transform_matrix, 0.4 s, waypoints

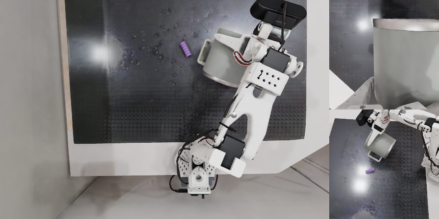R 239 -112 94, 29 -12 -95, 37 93 0, 86. Camera 150 31 563, -8 8 -99, -3 -100 -8
matrix: -0.884 0.371 0.285 0.239 0.352 0.929 -0.117 -0.112 -0.308 -0.003 -0.951 0.094; gripper: 0.086

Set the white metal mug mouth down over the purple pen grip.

matrix: -0.730 0.281 0.623 0.243 0.201 0.960 -0.198 -0.075 -0.653 -0.020 -0.757 0.118; gripper: 0.046
